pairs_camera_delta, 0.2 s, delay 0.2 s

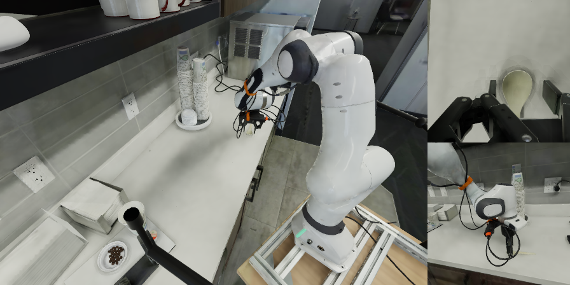R 210 -67 1170, 1 74 67, -97 -16 19, 53. Camera 758, 0 -74 -67

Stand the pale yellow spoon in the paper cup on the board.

position x=+1 y=+6 z=-1 rotation rx=-0.1 ry=-0.1 rz=+0.3 grip=+1
